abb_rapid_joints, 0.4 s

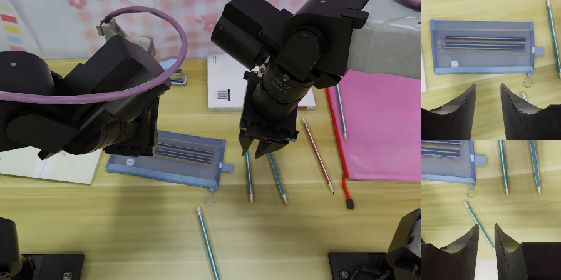R joints 54 83 71 -63 7 63, 163 -73 142, 26 13 -96, -15 -97 -17, 18. L joints -65 66 52 -43 -33 -46, 178 95 152, 68 -20 -70, -19 -98 9, 29. Camera -141 -5 590, 58 0 -82, 0 -100 0
T_ROB_R: MoveAbsJ [54.0,82.7,70.8,-63.0,7.5,63.0], vmax, fine, tool0;
T_ROB_R: g_MoveTo 18.3;
T_ROB_L: MoveAbsJ [-64.9,65.6,52.4,-43.2,-32.5,-45.8], vmax, fine, tool0;
T_ROB_L: g_MoveTo 29.0;

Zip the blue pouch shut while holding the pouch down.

T_ROB_R: MoveAbsJ [54.0,81.5,69.0,-63.1,9.5,63.7], vmax, fine, tool0;
T_ROB_R: g_MoveTo 19.0;
T_ROB_L: MoveAbsJ [-63.3,65.2,48.9,-44.2,-32.1,-42.9], vmax, fine, tool0;
T_ROB_L: g_MoveTo 29.3;
